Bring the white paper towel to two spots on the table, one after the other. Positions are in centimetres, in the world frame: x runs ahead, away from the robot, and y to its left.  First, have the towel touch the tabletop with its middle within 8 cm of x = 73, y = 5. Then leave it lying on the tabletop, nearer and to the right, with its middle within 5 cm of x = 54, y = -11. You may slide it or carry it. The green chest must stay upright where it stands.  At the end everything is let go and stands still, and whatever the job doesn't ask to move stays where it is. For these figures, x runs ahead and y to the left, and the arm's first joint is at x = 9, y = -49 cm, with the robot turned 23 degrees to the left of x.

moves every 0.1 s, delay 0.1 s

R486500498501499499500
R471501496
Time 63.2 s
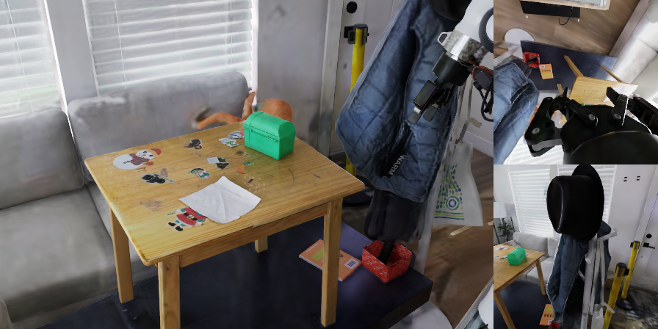C530 R597627512463593501434475429088e697585419

R457502494502498498494
R448503494502498497494
R445503494501497497495
R455500497
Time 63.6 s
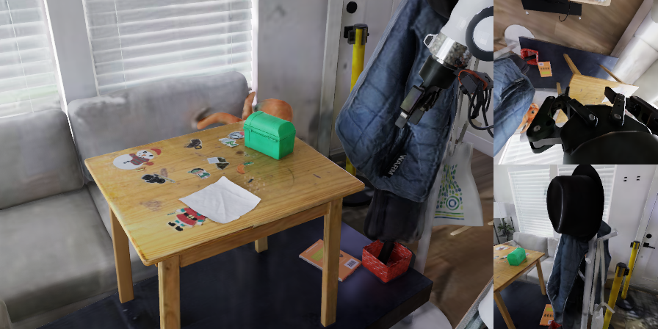C530 R586629509465594504436479426082e694581422

R455499498500498498500
R453499498500499498500
R448500497501498498500
R455500497
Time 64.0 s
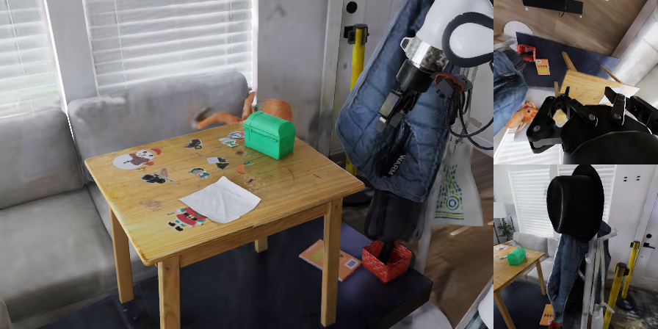C530 R574630508467594504437482424082e688575428

R453501497500498499492
R452502496500499499492
R447503495501498498495
R455502496
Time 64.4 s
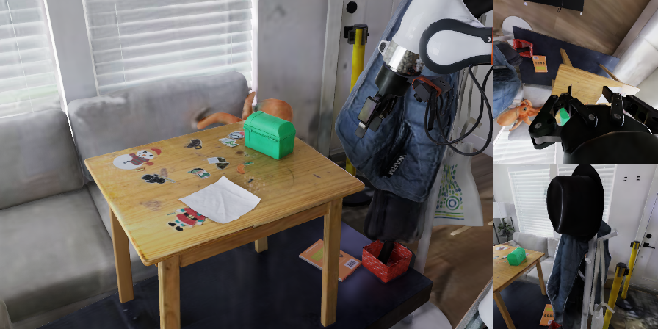C530 R563632507469595506439485423074e681570433

R453503496
R452504497500499498500
R448506496501498498500
R455504497
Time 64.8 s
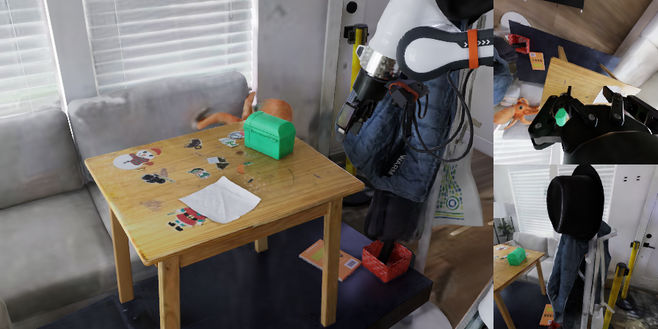C530 R551634505471596506440487421075e673566438

R454506497501498498492
R453507499501498498492
R449508498502498498495
R457507500502499498500
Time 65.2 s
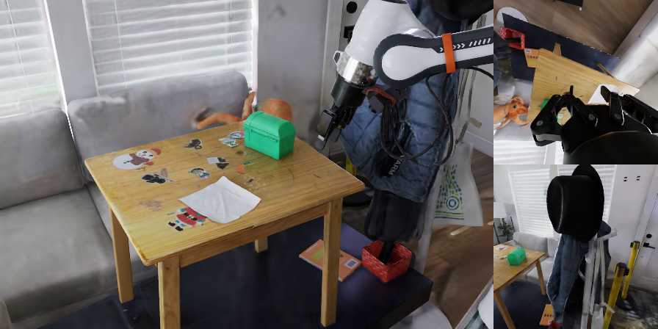C530 R539637503472596506442488419067e664564443

R455509500503499497500
R453510500503498497500
R449511499504498497500
R456509500503498498500
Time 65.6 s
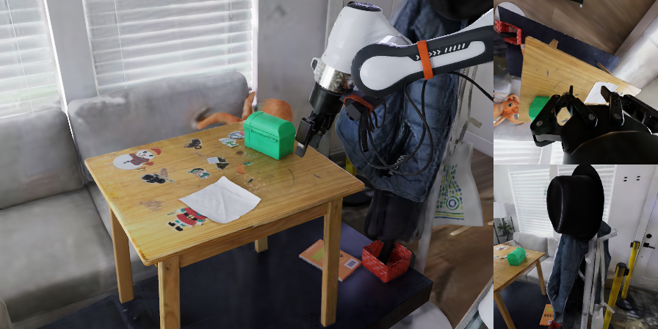C530 R528641502475596507444491418068e654563449

R455511500503499498493
R454512500503498497493
R450513500503498497495
R456511500503499498500
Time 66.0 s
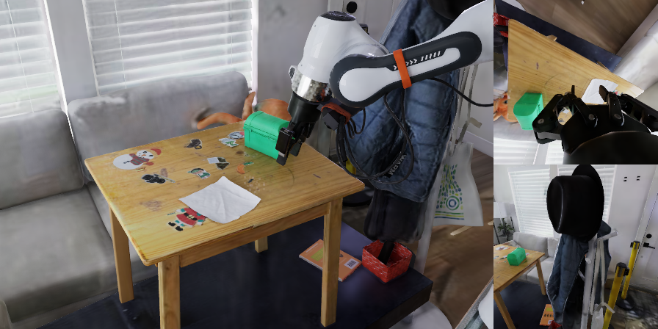C530 R517645501477597508445494416060e644563455

R455513500502499498500
R454515500503498498500
R450517499503498498500
R457514499503498499500
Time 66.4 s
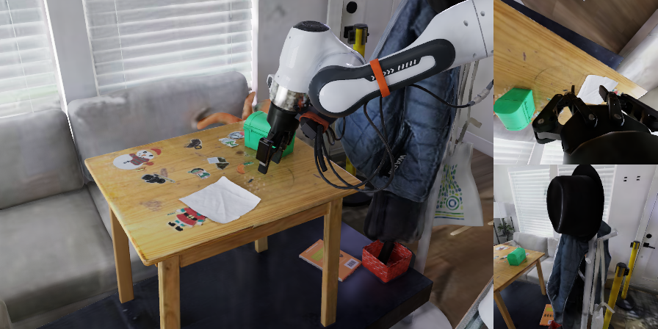C530 R507650500479597510447497415060e634565461

R456517499
R455519500502499499500
R454521499
R459518499
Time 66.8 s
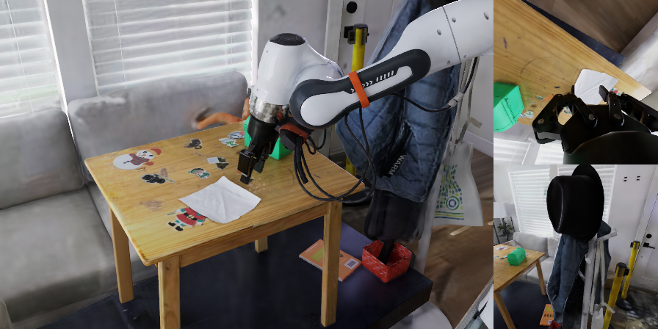C530 R496656498481598511449499414060e625568466

R463518500
R468516501
R472514502
R475512502
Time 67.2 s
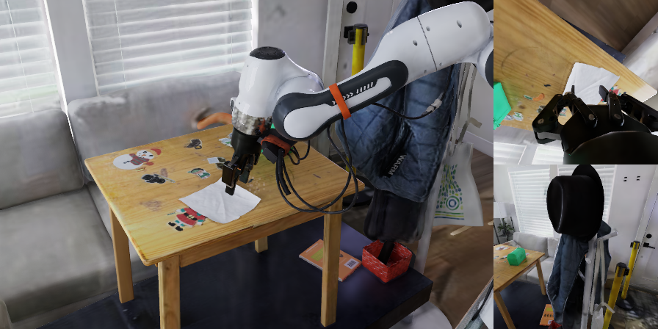C530 R489662497481598510449499414060e617572469

R479509502
R481507502
R483505503
R485504503
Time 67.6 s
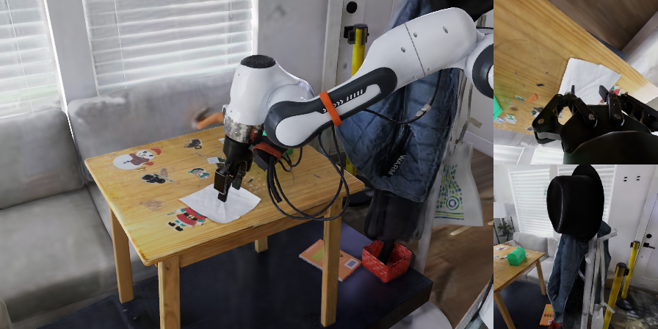C530 R485666497481598510449499414060e613575471

R485504503
R486504503
R487503504
R489501504
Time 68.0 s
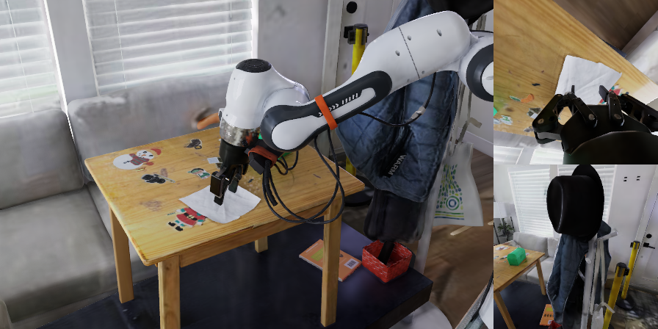C530 R483668496481598510449499414060e611576472

R491499505
R492498505
R493497505
R494498503
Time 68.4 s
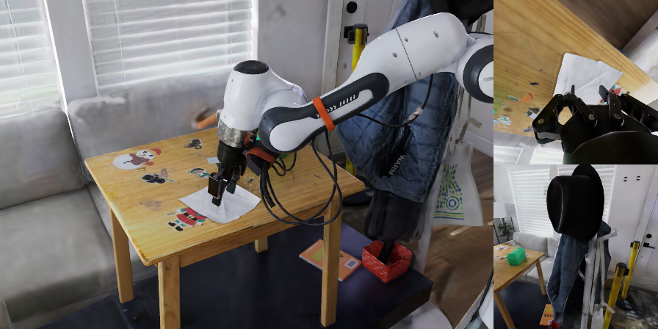C530 R482668497481598511449499414060e610577472

R496499502
R498500501
hold
hold
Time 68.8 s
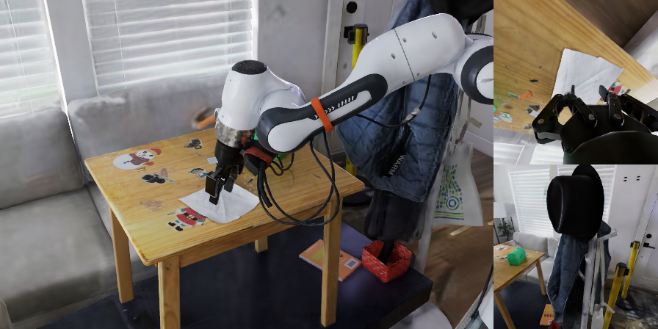C530 R480668498480597512448500414060e609578472

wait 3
R501503499
R501506499
R501508500
R501510500
R501511500
R502510499
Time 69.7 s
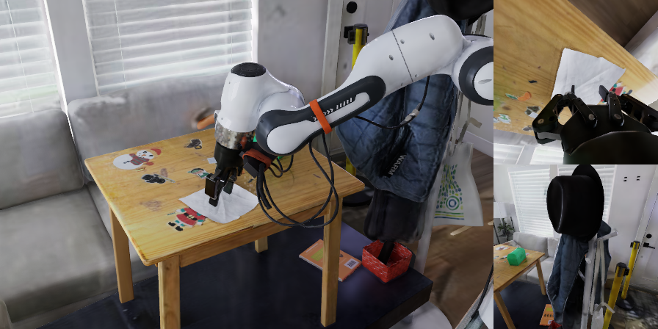C530 R480670498481597511448500414060e608578473

R502510499
R503511499
R504510499
R504511499
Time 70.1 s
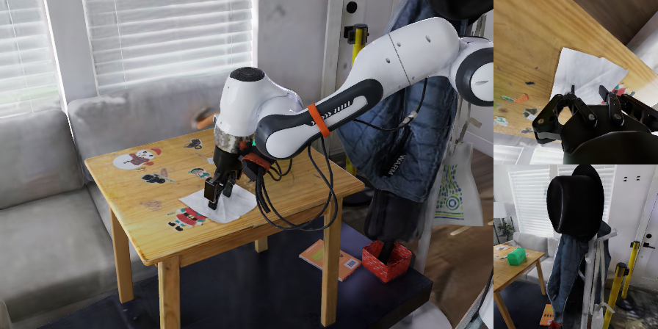C530 R480672498481597511448500414060e607579473

R504511499
R504511499
R505513499
R500500500
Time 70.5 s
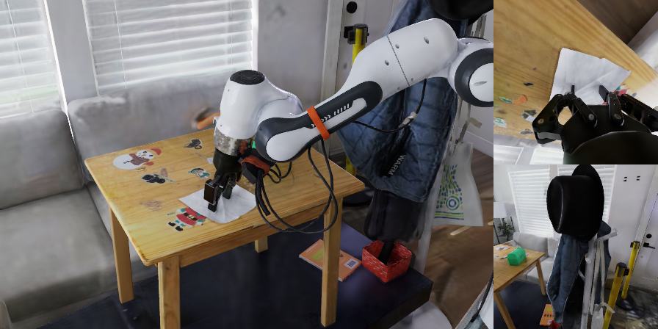C530 R479673498480597512448500414060e607579473

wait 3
R500511501
R500522503
R497521513
R494521523
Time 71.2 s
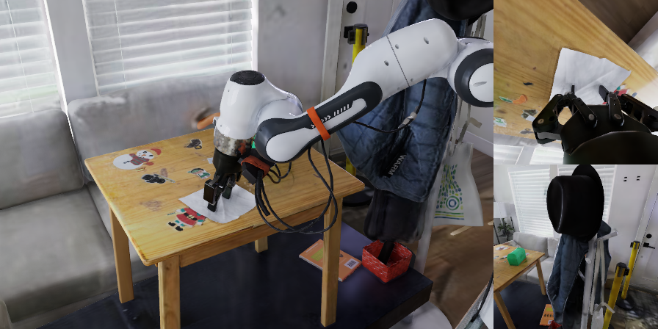C530 R479673498480597512448500414060e606580473

R491521536
R489521546
R490521549
R490521552499498497500
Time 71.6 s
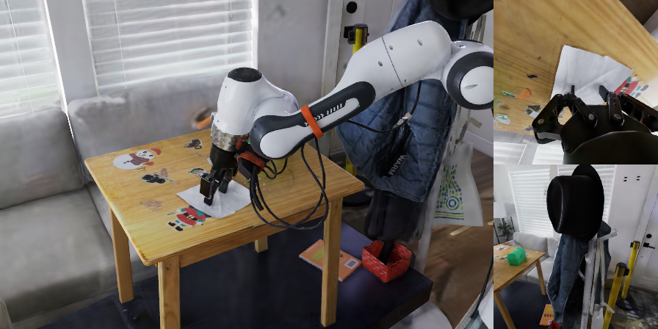C530 R476673508478597513447500415061e604582476

R491521552498498496500
R492521549498498496500
R491521549497498496500
R491521550497498496500
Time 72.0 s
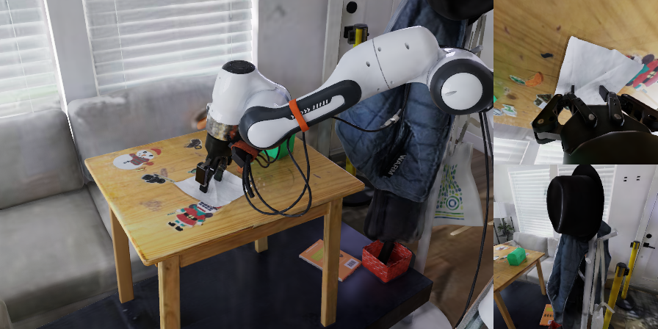C530 R472673522478596515447501415061e600588481

R491521548497498496500
R491522549497498497500
R490522548496498497500
R491522545496498497500
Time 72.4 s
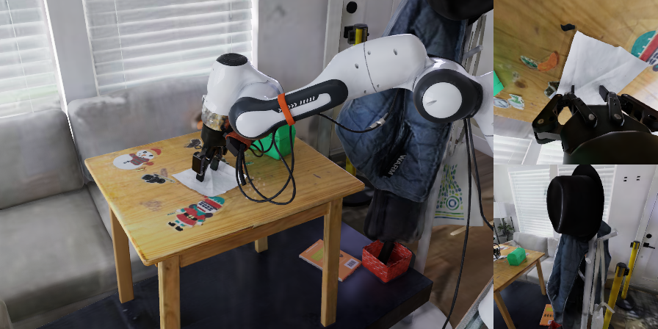C530 R469673534479597515447502415061e596594485

R493522534496498497500
R494522530496498498500
R495522526496498498500
R497522525496498498500
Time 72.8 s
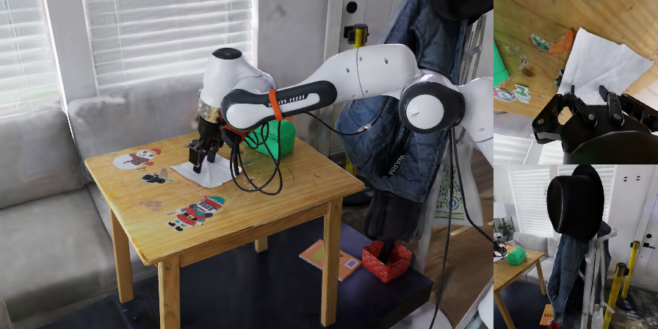C530 R466673544479597515447502415061e592603489

R498522523496498498500
R499522520496498498500
R500522518496498498500
R500522516497498498500
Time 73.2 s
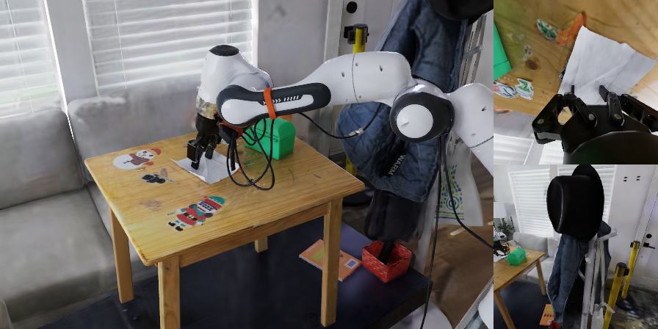C530 R465674549480597515447502415061e589609491

R501521515497498498500
R501521515497497498500
R502522513497497498500
R502522510497498498500
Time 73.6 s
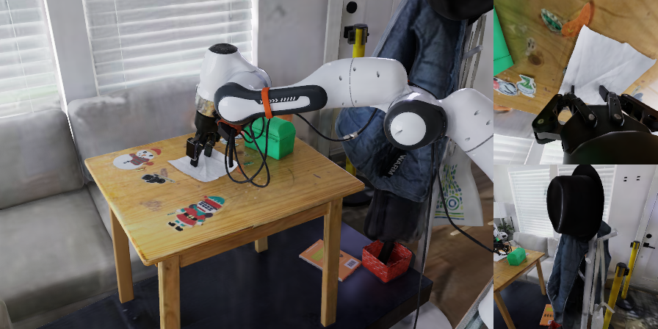C530 R464674552479597514447501415061e587614492

R503522507497498498500
R504522505497498498500
R504522504497498498500
R505522504497498497500
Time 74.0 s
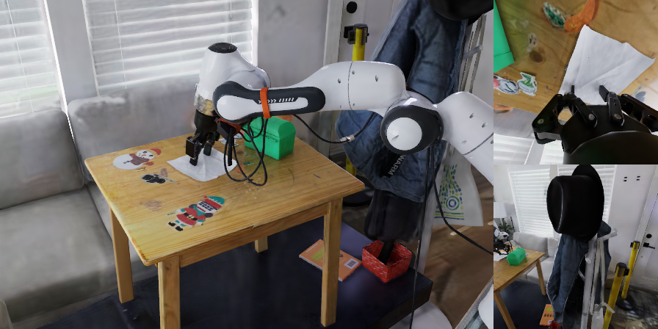C530 R464674553479597514447501415061e587616493

R505522503497498497500
R505522503497498498500
R505522503498498498500
R505522503498498498500
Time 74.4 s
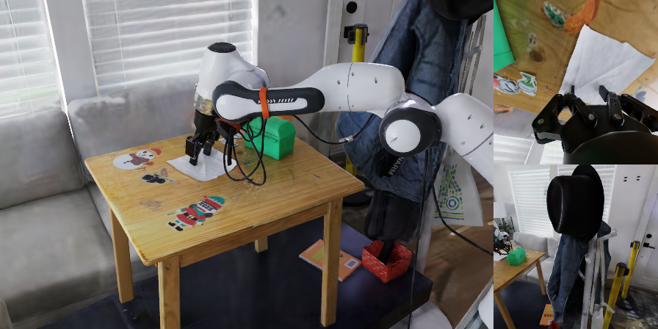C530 R464674554480597514447501415061e586617493

R505522503498498498500
R514519496498498498500
R524517489498498498500
R536517480497498498500
R549517471497498497500
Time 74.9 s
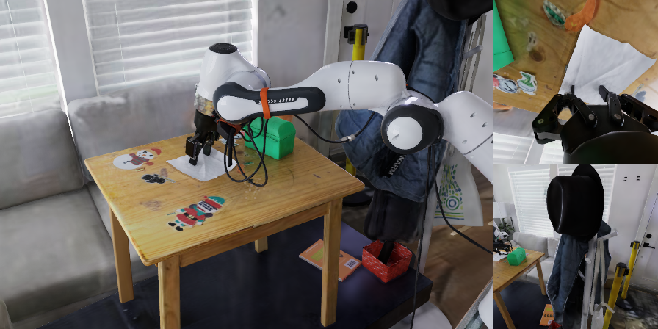C530 R464673554477596516447501415061e589612492

R557517466496498495500
R567517460495499494500
R559517466494500494500
R562517465494500495500
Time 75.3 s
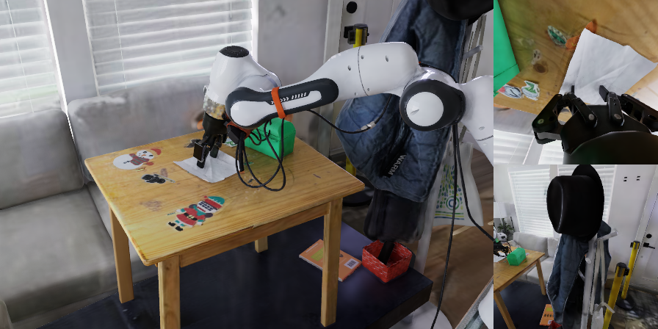C530 R470673549477596516448502414061e595600490

R559516466495500496500
R564517464495500496500
R569517462495500496500
R568516462495500496500
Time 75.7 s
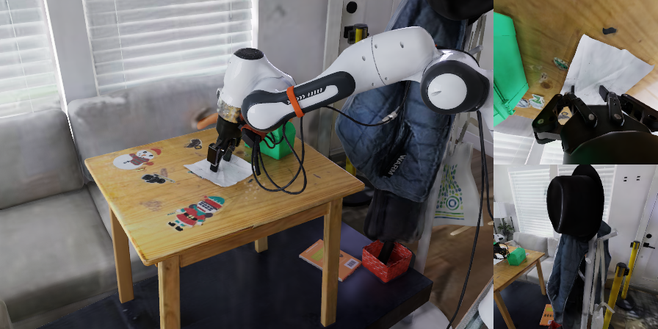C530 R481673543477596516448502415061e604587486

R571517462495500496500
R573517463495500496500
R569516465495500496500
R571516466496499496500
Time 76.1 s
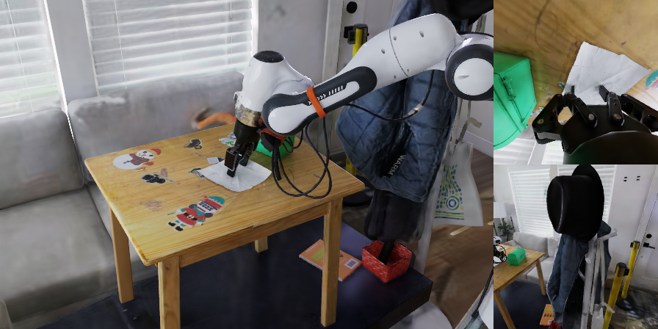C530 R493673536478596515448501415061e613578481

R572516467496499497500
R569516469496499497500
R572515470496498497500
R572515472497498497500
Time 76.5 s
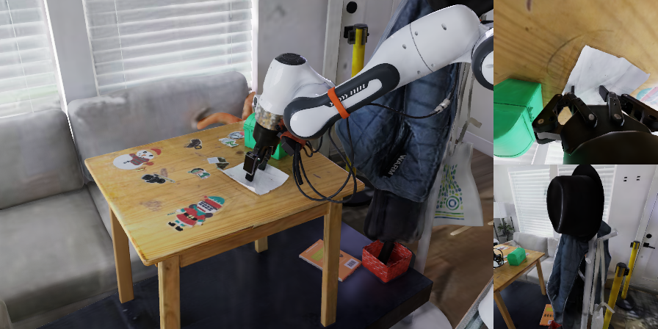C530 R506674531479597514447501415061e622572475

R569515474497498497500
R557515478497498497500
R552515480497498497500
R546515483498498497500
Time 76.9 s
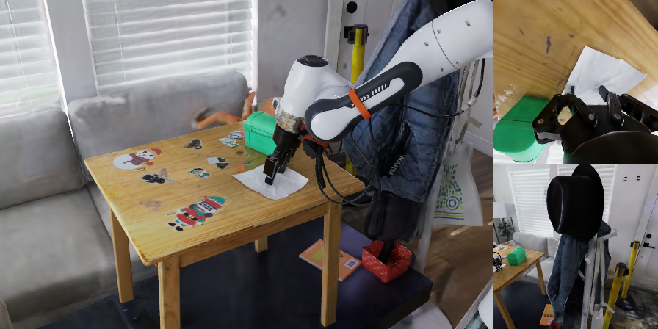C530 R517674527479597514447501415061e630567469

R543515484498498498500
R540515485498498498500
R538515486497498498500
R536515487497498497500
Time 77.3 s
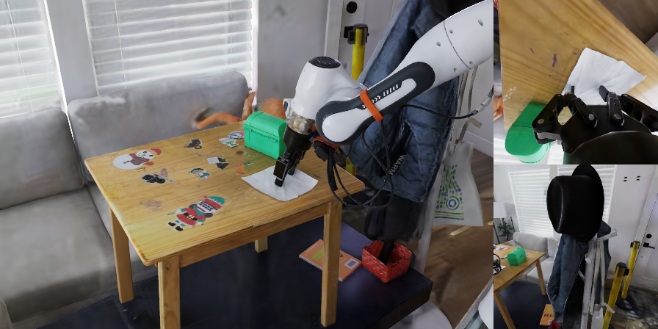C530 R522674525479597514447501415061e634565466

R534515488497498497500
R533514489497498497500
R533514489497499497500
R531514490497499497500
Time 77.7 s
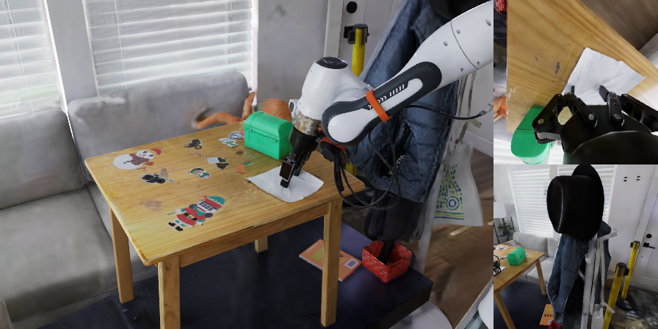C530 R526674524479597514447501415061e636565464

R528514490498499497500
R526514491498498498500
R524514492498498498500
R522514492497498498500
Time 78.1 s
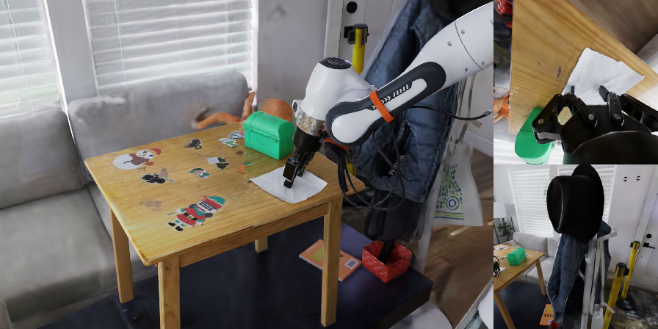C530 R527674523479597514447501415061e637564463

R521514492497499497500
R521514493497499497500
R521514493497499497500
R521514493497499497500
R511501496497499497500
R501488499497499497500
R502469498497499497500
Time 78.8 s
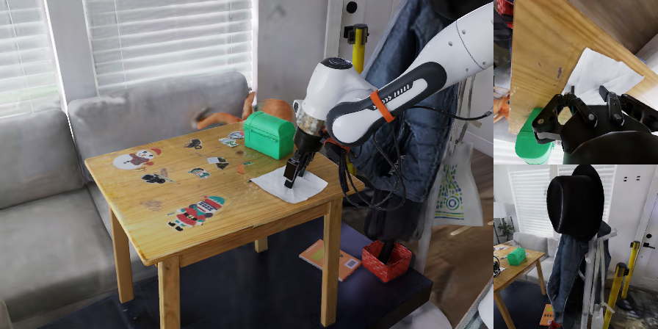C530 R528673523480597514447501415061e638564463

R503452498
R510438494498498499528
R518431490498498500528
R524436486498498500525
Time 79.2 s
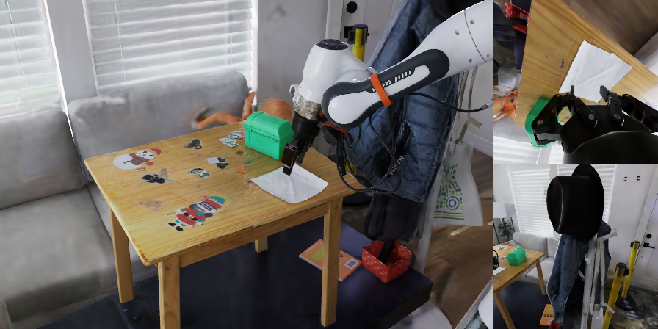C530 R527659524481597513447502415073e641563460

R528444484498498500515
R523465485498498500506
R517483488497498500500
R511496490497498500500
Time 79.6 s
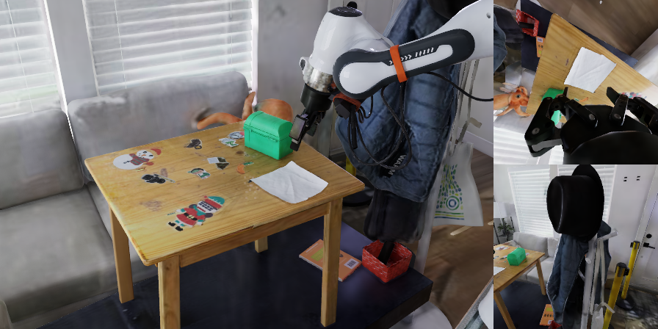C530 R532644522481597515447502415089e647562455

R509503492497498499500
R508505493497498499500
R508504493497498499500
R507503494
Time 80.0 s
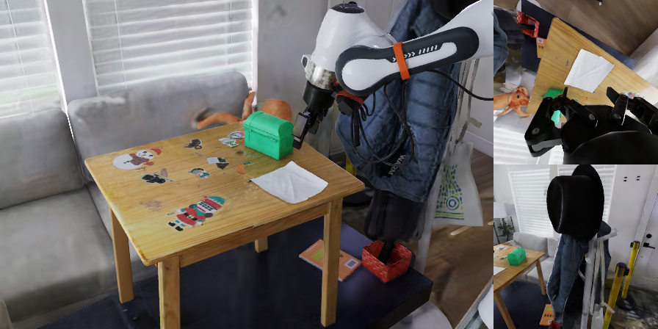C530 R532645521481597513448501415089e648562454

R506501496
R505499498
R504498499
R502498500
